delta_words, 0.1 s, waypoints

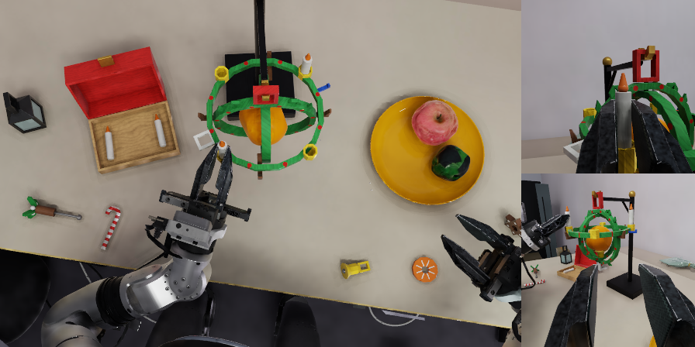R 245 617 76, -76 -26 60, 62 1 79, 30. L -49 586 169, 28 -46 84, 95 3 -31, 10. Camera 828, 0 97 24, 100 0 0

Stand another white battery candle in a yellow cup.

R right 0 tipaway 0 open 1 L down 1 tipaway 0 close 10
